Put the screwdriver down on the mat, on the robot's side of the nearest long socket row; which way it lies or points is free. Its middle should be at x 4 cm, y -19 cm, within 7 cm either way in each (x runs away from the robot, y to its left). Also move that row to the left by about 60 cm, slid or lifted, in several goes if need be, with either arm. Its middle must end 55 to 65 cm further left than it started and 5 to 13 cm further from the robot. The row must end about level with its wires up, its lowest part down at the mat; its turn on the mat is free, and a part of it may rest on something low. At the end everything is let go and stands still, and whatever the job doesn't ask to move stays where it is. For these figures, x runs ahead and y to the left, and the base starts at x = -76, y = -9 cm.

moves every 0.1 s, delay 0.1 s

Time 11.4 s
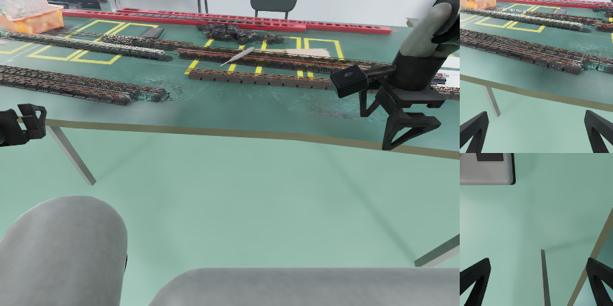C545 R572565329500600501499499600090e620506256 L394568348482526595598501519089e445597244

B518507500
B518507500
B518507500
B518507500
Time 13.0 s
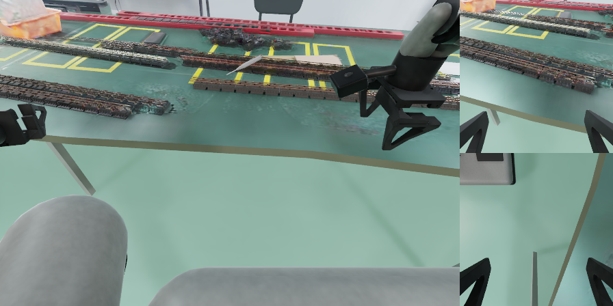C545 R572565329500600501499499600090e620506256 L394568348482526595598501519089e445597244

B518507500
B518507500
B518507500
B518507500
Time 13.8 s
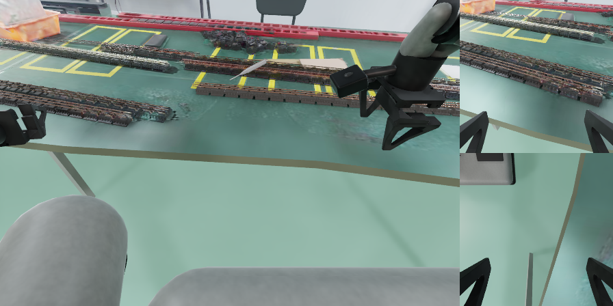C545 R572565329500600501499499600090e620506256 L394568348482526595598501519089e445597244

B518507500
B518507500
B519507500
B519507500
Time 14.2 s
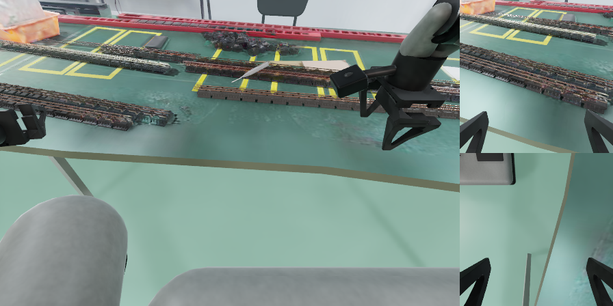C545 R572565329500600501499499600090e620506256 L394568348482526595598501519089e445597244

B518507500
B518508500
B518507500
B518507500
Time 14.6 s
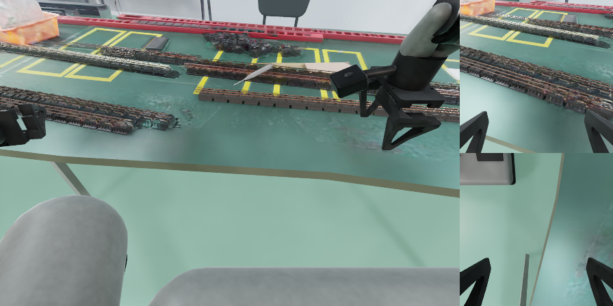C545 R572565329500600501499499600090e620506256 L394568348482526595598501519089e445597244

B518507500
B518507500
B518507500
B518507500
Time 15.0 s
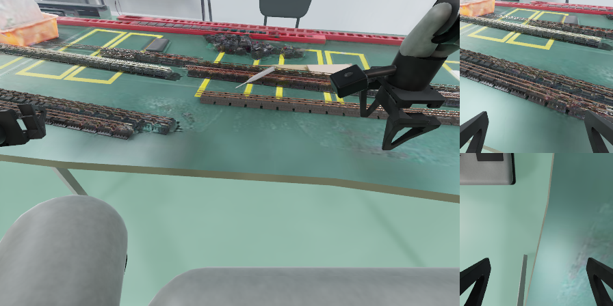C545 R572565329500600501499499600090e620506256 L394568348482526595598501519089e445597244

B518507500
B518507500
B518507500
B518507500
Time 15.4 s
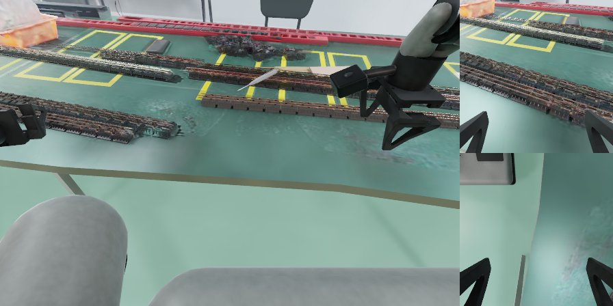C545 R572565329500600501499499600090e620506256 L394568348482526595598501519089e445597244

B518507500
B518507500
B518507500
B518507500
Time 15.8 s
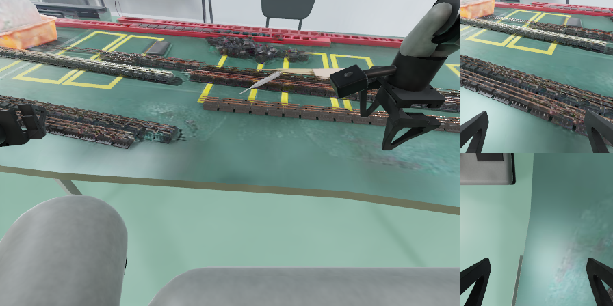C545 R572565329500600501499499600090e620506256 L394568348482526595598501519089e445597244

B518507500
B518507500
B519507500
B519507500
